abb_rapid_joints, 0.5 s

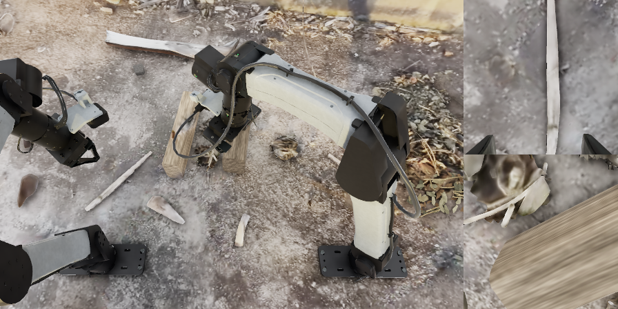R joints 48 117 109 -75 -2 -6, 274 5 132, 4 10 -99, 81 -59 -2, 91. L joints 14 70 65 -77 11 53, 213 329 163, 17 -15 -97, -64 -77 1, 47. Camera -80 -6 711, 46 1 -89, 1 -100 -1
T_ROB_R: MoveAbsJ [48.2,117.2,108.5,-75.4,-2.1,-5.5], vmax, fine, tool0;
T_ROB_R: g_MoveTo 90.6;
T_ROB_L: MoveAbsJ [13.7,70.0,64.5,-76.7,10.9,52.6], vmax, fine, tool0;
T_ROB_L: g_MoveTo 46.8;

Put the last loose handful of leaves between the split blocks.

T_ROB_R: MoveAbsJ [37.5,95.9,75.2,-60.9,8.3,41.6], vmax, fine, tool0;
T_ROB_R: g_MoveTo 97.8;
T_ROB_L: g_MoveTo 46.1;
